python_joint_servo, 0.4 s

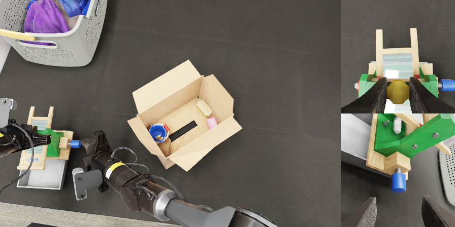R joints 70 127 -79 35 -14 -83, 249 227 93, 44 73 -52, 72 5 69, 46. L joints 18 66 -38 -10 38 19, 266 356 167, 49 3 -87, 6 -100 -1, 22. Camera 85 -12 854, 36 4 -93, 12 -99 0
right.servo_j([1.217, 2.224, -1.374, 0.602, -0.239, -1.456])
right.gripper.move(0.046)
left.servo_j([0.305, 1.150, -0.667, -0.179, 0.668, 0.335])
left.gripper.move(0.022)

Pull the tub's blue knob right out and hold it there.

right.servo_j([1.214, 2.289, -1.460, 0.631, -0.228, -1.492])
left.servo_j([0.311, 1.157, -0.661, -0.191, 0.661, 0.346])
left.gripper.move(0.011)
